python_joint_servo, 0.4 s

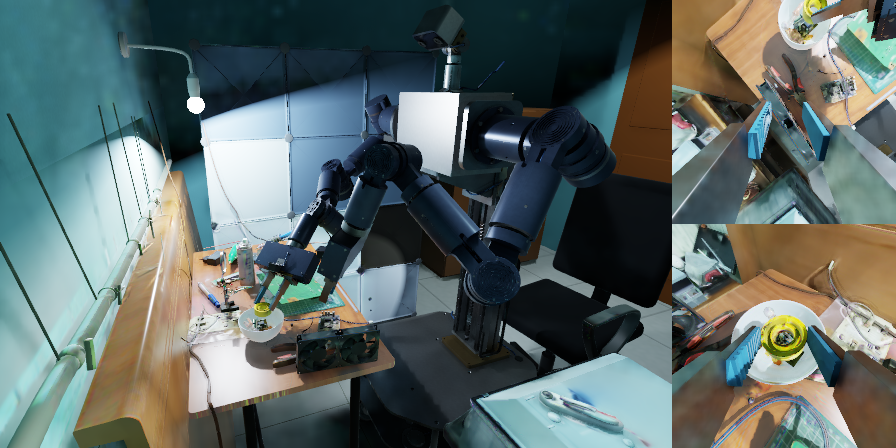R joints 150 -109 -9 42 22 -30 -121, 565 93 86, 61 50 -62, 64 -77 1, 43. L joints -125 -77 135 -117 -33 109 -20, 457 267 190, 27 -22 -94, -65 -76 -1, 30. Camera 678 926 599, -32 -88 -34, -94 34 0
right.servo_j([2.612, -1.899, -0.151, 0.727, 0.391, -0.520, -2.112])
right.gripper.move(0.043)
left.servo_j([-2.178, -1.344, 2.358, -2.048, -0.582, 1.898, -0.352])
left.gripper.move(0.030)

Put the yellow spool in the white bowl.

right.servo_j([2.587, -1.947, -0.187, 0.597, 0.410, -0.431, -2.115])
right.gripper.move(0.056)
